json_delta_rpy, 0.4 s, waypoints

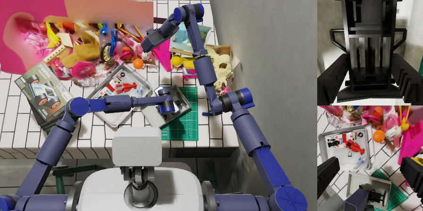R 662 -14 308, 10 37 -92, 66 -72 -22, 66. L 456 -103 57, 7 -11 -99, -82 -58 1, 42. Camera 78 -44 1317, 29 0 -96, 0 -100 0

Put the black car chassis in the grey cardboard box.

{"right": {"position": {"x": 0.0, "y": 0.0, "z": 0.1}, "grip": 0.81}, "left": {"position": {"x": 0.8, "y": 0.1, "z": -25.7}, "rotation": {"roll": 0.0, "pitch": -0.3, "yaw": -0.4}, "grip": 0.36}}
